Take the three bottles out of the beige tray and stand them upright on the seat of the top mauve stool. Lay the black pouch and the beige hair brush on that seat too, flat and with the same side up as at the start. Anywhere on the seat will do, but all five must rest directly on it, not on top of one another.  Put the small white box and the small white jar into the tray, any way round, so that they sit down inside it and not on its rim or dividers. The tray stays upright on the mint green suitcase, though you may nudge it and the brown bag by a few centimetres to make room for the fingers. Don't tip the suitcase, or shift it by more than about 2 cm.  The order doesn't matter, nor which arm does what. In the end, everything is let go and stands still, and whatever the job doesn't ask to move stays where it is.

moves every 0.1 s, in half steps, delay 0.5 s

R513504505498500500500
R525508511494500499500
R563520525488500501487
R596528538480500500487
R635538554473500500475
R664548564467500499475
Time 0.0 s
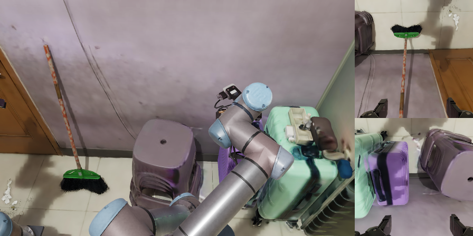C550 R552700418500588548400498503088 L326693429504585552400500507087

R684554572463500500474
R695558576461500500475
R700560579459502501477
R702562579459502501478
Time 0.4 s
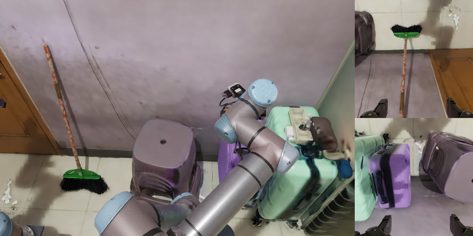C550 R560703421499591542400498503075 L326693429504585552400500507087

R702562579455502500490
R702564579453500500491
R702564581459500499500
R700564581467500499500
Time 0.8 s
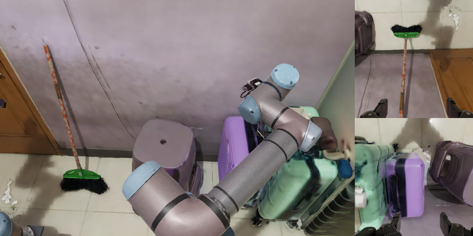C550 R582709430500596528400498504050 L326693429504585552400500507087

R698562581478500501500
R698562581486500501500
R677556572492500500500
R657550562
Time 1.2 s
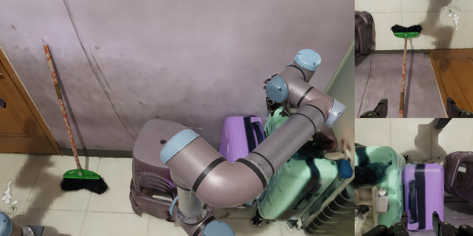C550 R604715438500599512400499505040 L326693429504585552400500507087

R621540547
R592530535
R560520524
R540514516
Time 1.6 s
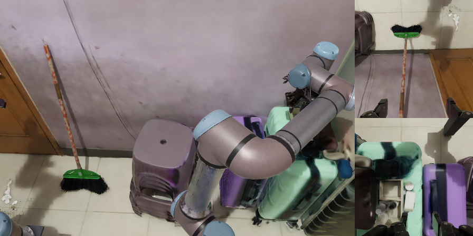C550 R628722448500600501400500505040 L326693429504585552400500507087

R523508509
R513506505
R507504503
R504502501
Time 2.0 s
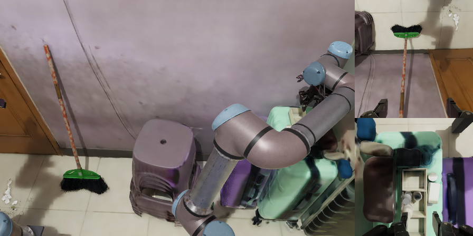C550 R645728455500600500400500505040 L326693429504585552400500507087

hold
hold
hold
hold
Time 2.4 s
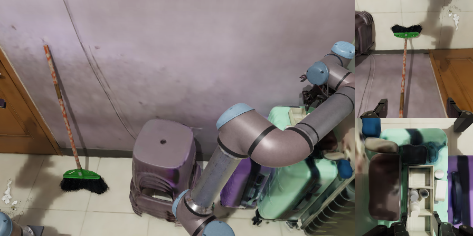C550 R647729456500600500400500505040 L326693429504585552400500507087

hold
R502510502
R505520505
R508542508
R513562512
R510570510
R508574508
R503564505
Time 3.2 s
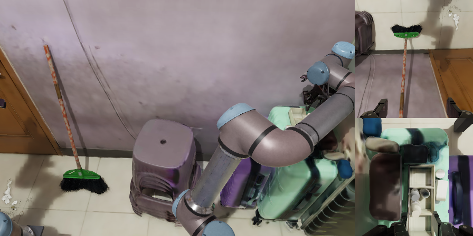C550 R648729456500600500400500505040 L326693429504585552400500507087

R501556504
R500540502
R500530500
R498518500
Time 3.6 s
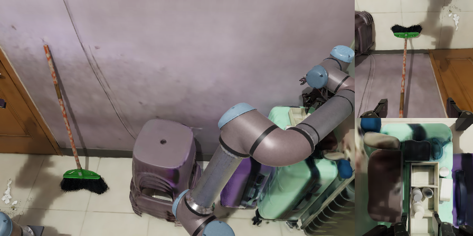C550 R649736457500600500400500505040 L326693429504585552400500507087

R498512500
R498506500500500500460
R498504500500500500460
R498502500500500500460
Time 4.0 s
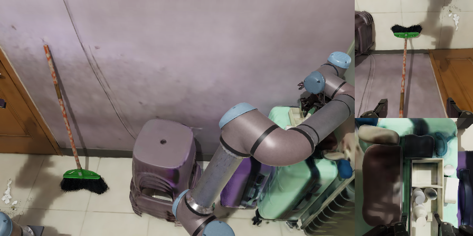C550 R650741457500600500400500505040 L326693429504585552400500507087

hold
R498486500500500500473
R498470500500500502474
R498432500500500502474
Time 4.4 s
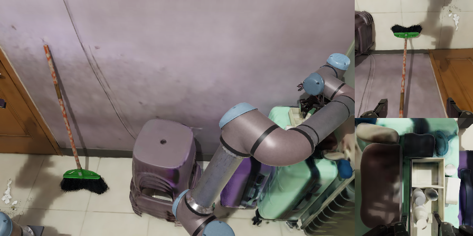C550 R650743457500600500400500505040 L326693429504585552400500507087

R500398502
R500380502
R502374500
R502392500
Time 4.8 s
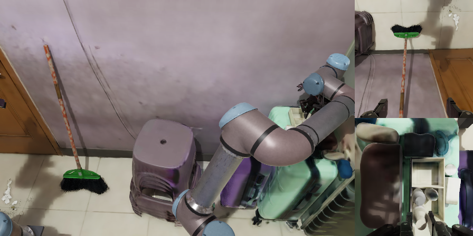C550 R649743457500600500400500505026 L326693429504585552400500507087

R502414500
R500440500
R500460500
R500476500
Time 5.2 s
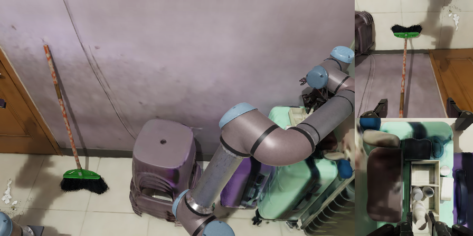C550 R649733458499600500400499505026 L326693429504585552400500507087

R500486500
R500492500
R500496500
hold
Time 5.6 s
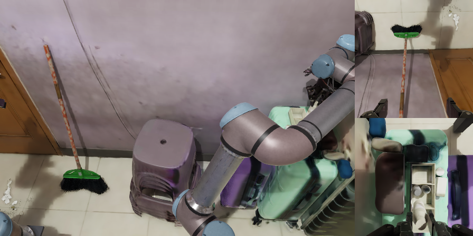C550 R649721457499600500400499505026 L326693429504585552400500507087

hold
hold
hold
R486498501
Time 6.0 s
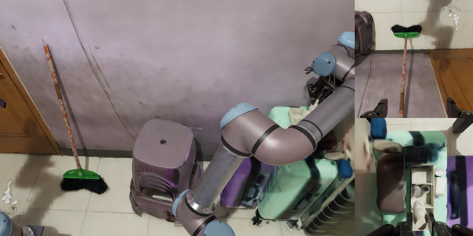C550 R649720457499600500400499505026 L326693429504585552400500507087

R472496502
R428492506
R386486511
R341484512
R309486515
R288492516
R276498516
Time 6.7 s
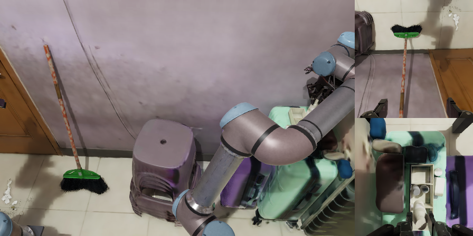C550 R647720458499600500400499505026 L326693429504585552400500507087

R270506518
R268514518
R268524516
R270532516
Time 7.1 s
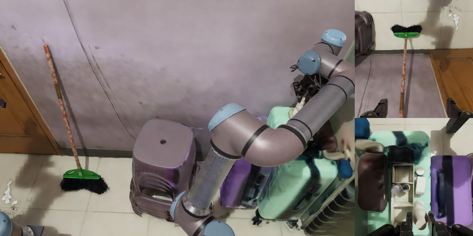C550 R628718459499600500400499505026 L326693429504585552400500507087

R270542516
R272550515
R274556515
R274560515
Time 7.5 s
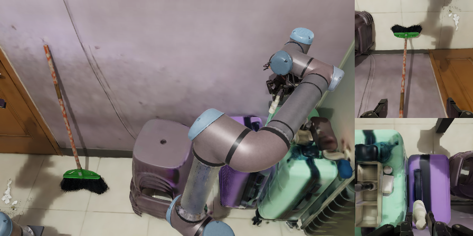C550 R604719462499600500400499505026 L326693429504585552400500507087

R276562514
R276562514
R276564514
R274564515
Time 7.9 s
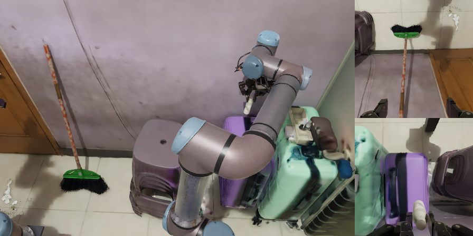C550 R577724464499600500400499505026 L326693429504585552400500507087

R274564515
R274566515
R278566514
R280568514
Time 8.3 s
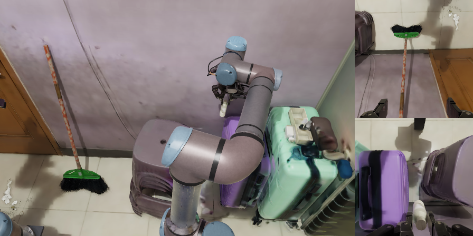C550 R550731466499600500400499505026 L326693429504585552400500507087

R306580512
R332592510
R379598508
R417600504
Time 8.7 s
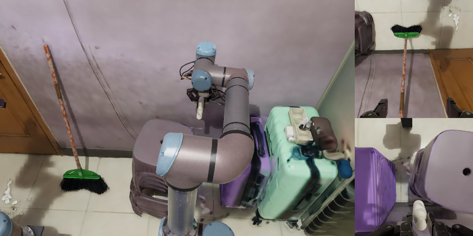C550 R523738469499600500400499505026 L326693429504585552400500507087

R451586501
R473572500
R485552499
R493536497
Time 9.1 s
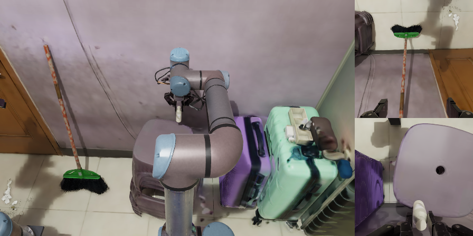C550 R497749471499600500400499505026 L326693429504585552400500507087

R495522497
R497514497
R498508498
R498506498
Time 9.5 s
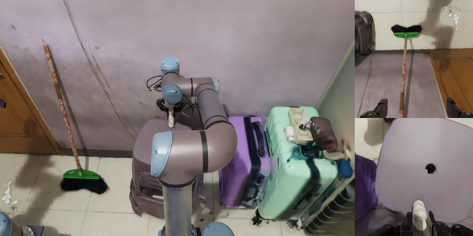C550 R491759471499600500400499505026 L326693429504585552400500507087

R498504498
hold
hold
hold
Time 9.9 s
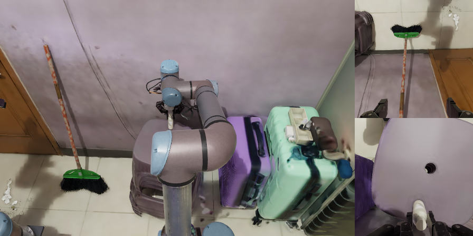C550 R491761471499600500400499505026 L326693429504585552400500507087

R500502498500500500514
R500502498500500500512
R500500500500500500512
R500500500500500500512
R500498500500500500507
hold
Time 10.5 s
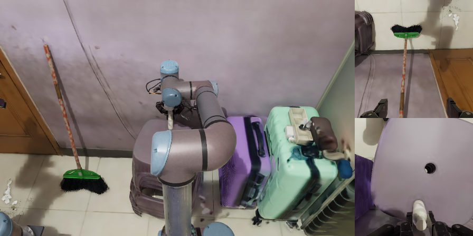C550 R491761471499600500400499505026 L326693429504585552400500507087

hold
hold
hold
hold
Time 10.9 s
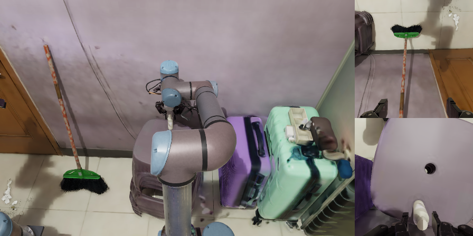C550 R491762471499600500400499505038 L326693429504585552400500507087

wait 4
R500484500
R500470500
R510444500
R520420498
R560418493
R594420488
R639438482
R675452476
R699466473
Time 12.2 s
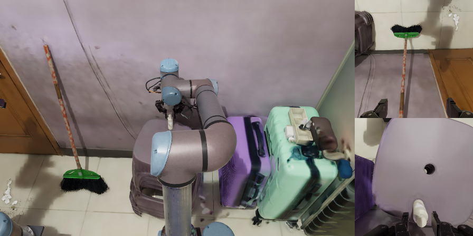C550 R491757471499600500400499505038 L326693429504585552400500507087

R714476467
R720478466
R724480465
R724482465
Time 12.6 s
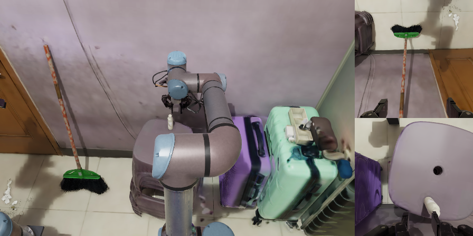C550 R503748470499600500400499505038 L326693429504585552400500507087

R724482465
R724482465
R726482465
R726480467
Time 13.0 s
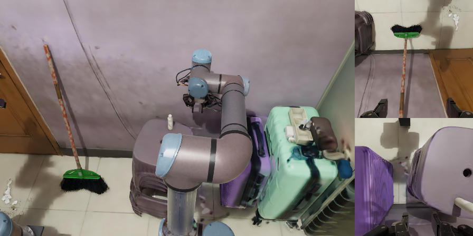C550 R526745467499600500400499505038 L326693429504585552400500507087

R727478469
R727480469
R726482467
R726484467
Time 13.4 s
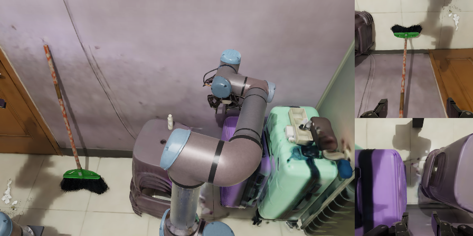C550 R553742463499600500400499505038 L326693429504585552400500507087

R726486467
R728490466
R728494466
R726500467
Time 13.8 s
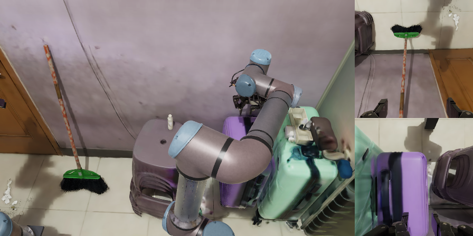C550 R580740460499600500400499505038 L326693429504585552400500507087

R724506467
R700510470
R676514474
R637514478
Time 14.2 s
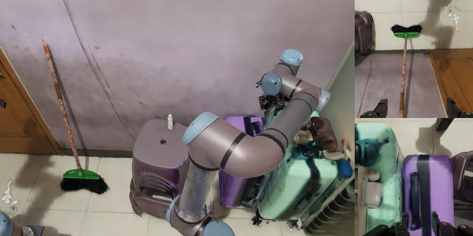C550 R607737456499600500400499505038 L326693429504585552400500507087

R605512483
R571510488
R545508492
R527506494
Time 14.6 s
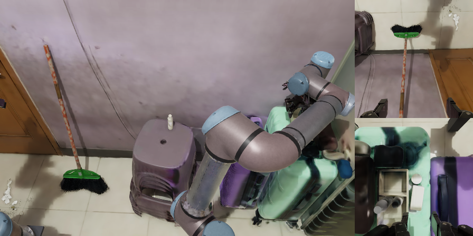C550 R636737452499600500400499505038 L326693429504585552400500507087

R516506497
R508504498
R504504499
hold
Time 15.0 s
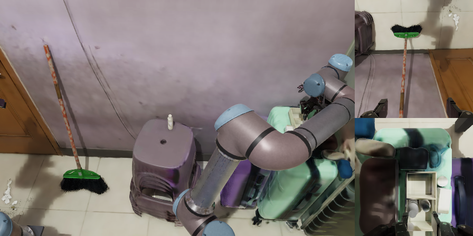C550 R647738451499600500400499505038 L326693429504585552400500507087

hold
hold
hold
R498516498
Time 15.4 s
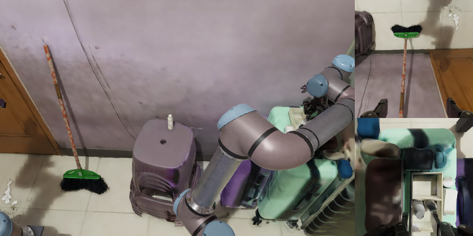C550 R650739450499600500400499505038 L326693429504585552400500507087

R498530498
R498544498
R498554498
R498546500
R498538500
R498524500
R500514500
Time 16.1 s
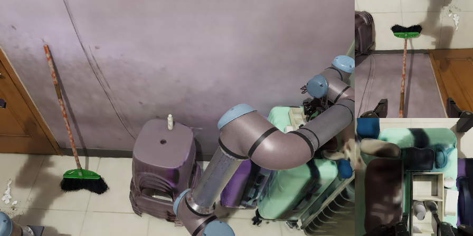C550 R650741450499600500400499505038 L326693429504585552400500507087

R500508500500500500462
R500504500500500500462
R498502500500500500462
hold
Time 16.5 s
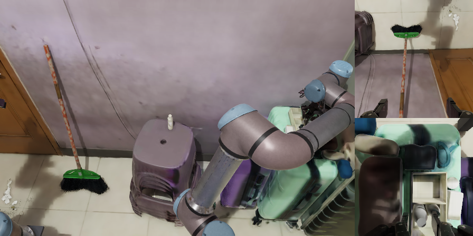C550 R650746450499600500400499505038 L326693429504585552400500507087

R498490500500500500475
R498478500500500500476
R498448500500500500476
R500418500
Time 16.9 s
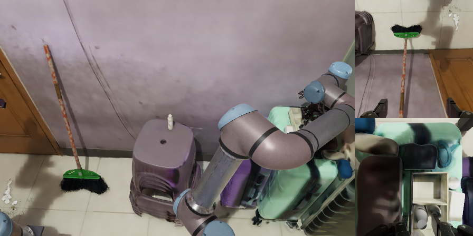C550 R650747450499600500400499505031 L326693429504585552400500507087

R500406500
R500404500
R500420500
R500434500
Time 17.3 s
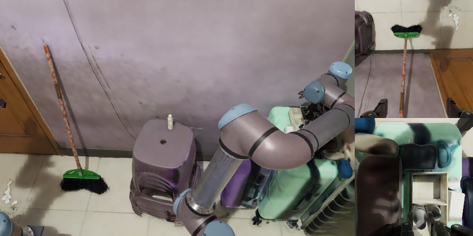C550 R649746450499600500400499505024 L326693429504585552400500507087

R500452500
R500466500
R500478500
R500484500
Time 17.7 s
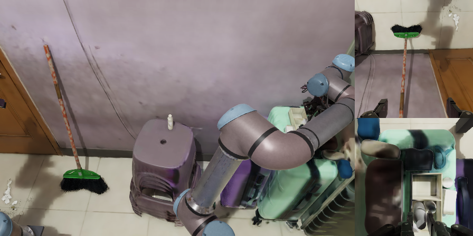C550 R649736450499600500400499505024 L326693429504585552400500507087

R500490500
R500492500
R500492500
R500492500
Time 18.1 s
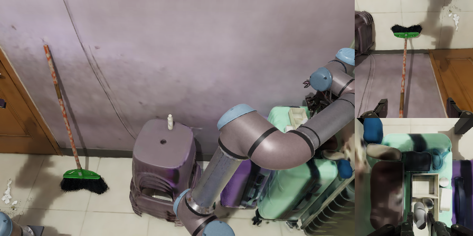C550 R649731450499600500400499505024 L326693429504585552400500507087

R500492500
R502494500
R502494500
R502494500
R500494500
R500496500
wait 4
R486498501
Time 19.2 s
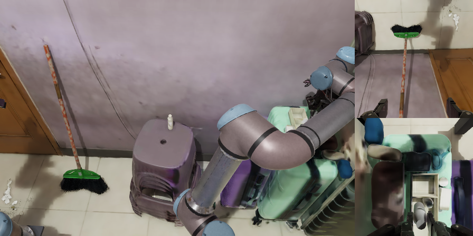C550 R649730450499600500400499505024 L326693429504585552400500507087

R470496503
R424492507
R383490509
R339488511
R306488514
R286494514
R273498513
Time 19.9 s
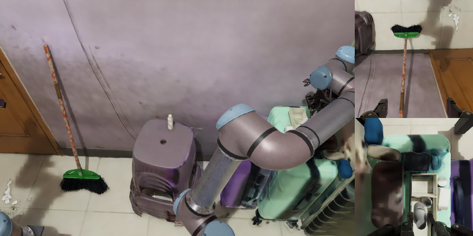C550 R648729450499600500400499505024 L326693429504585552400500507087

R268506514
R265514513
R263522513
R263530513
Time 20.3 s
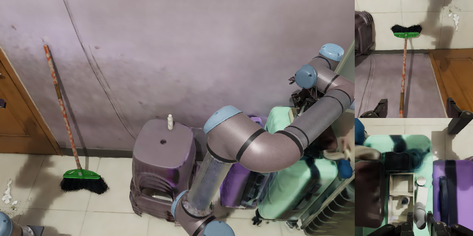C550 R628727452500600500400500505024 L326693429504585552400500507087

R265538513
R265544513
R267548512
R267552512
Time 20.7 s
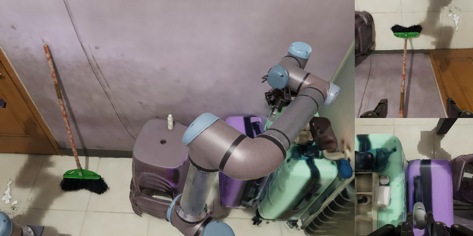C550 R603727453500600500400500505024 L326693429504585552400500507087

R269554512
R267554512
R267554512
R267554512
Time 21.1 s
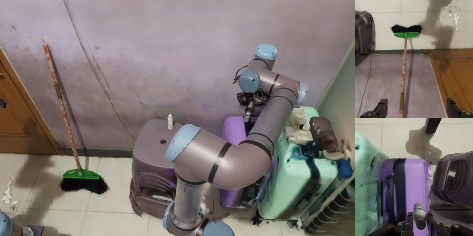C550 R575731455500600500400500505024 L326693429504585552400500507087

R267556512
R267558512
R269558512
R271558511
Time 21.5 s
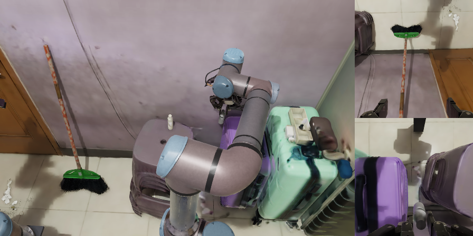C550 R547737457500600500400500505024 L326693429504585552400500507087

R298570512
R324582510
R373592508
R411598505
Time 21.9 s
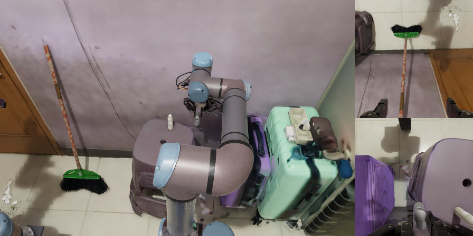C550 R516744459500600500400500505024 L326693429504585552400500507087

R447590499
R471576498
R485556497
R491542498
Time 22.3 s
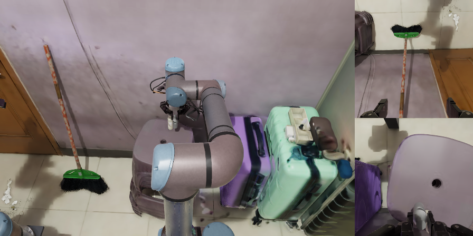C550 R494751461500600500400500505024 L326693429504585552400500507087

R496528499
R498518498
R498512498
R498508498
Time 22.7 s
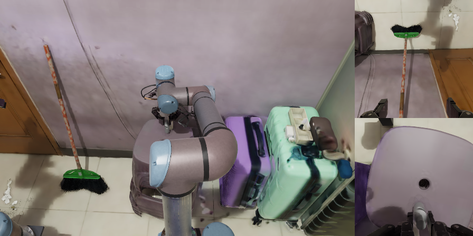C550 R486761461499600500400499505024 L326693429504585552400500507087

R498508498
R500506498
R500506498
R500504498
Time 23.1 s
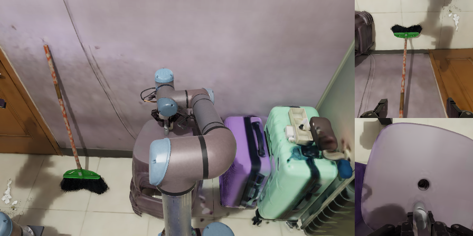C550 R486764461499600500400499505024 L326693429504585552400500507087

R500504498
R500504498
R500504498
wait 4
R500500502500500500515
R500498502500500500515
